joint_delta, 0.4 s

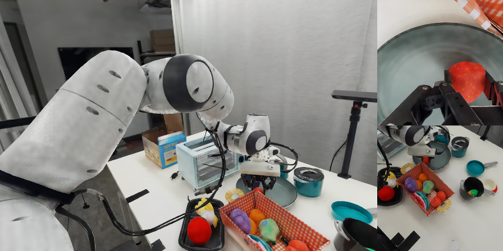R joints 16 47 -6 -90 5 138 -25, 686 134 45, 1 -1 -100, -56 83 -1, 42. Camera 104 -282 570, 52 81 -28, 82 -56 -10

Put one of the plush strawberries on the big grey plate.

R491519505527502485489523
